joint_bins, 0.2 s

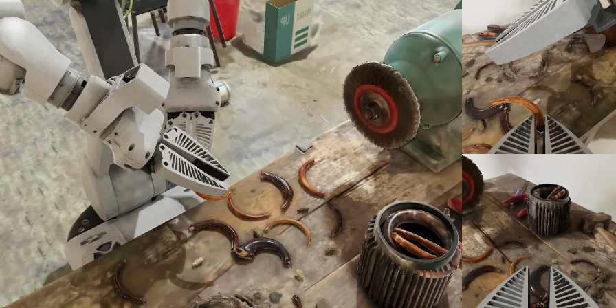R joints -39 -53 -7 -115 35 -52 37, 604 -167 162, 54 59 -61, 74 -68 0, 23. L joints 34 11 46 -119 -55 64 47, 521 -162 98, 65 -43 -63, -55 -83 0, 9. Base. Camera 1091 -493 770, -59 43 -69, 58 81 0

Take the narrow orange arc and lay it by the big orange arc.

129 129 129 130 128 130 129 52 128 128 128 128 128 128 128 10 128 128 128
